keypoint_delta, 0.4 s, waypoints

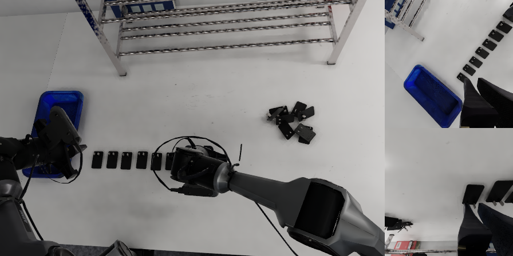R -85 793 259, 4 92 39, -100 1 8, 21. L -363 649 252, 21 88 43, 54 26 -80, 19. Camera 823, -13 91 39, 99 14 0

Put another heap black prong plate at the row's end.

R500484500509500499491500501 L499499501504502495499500502
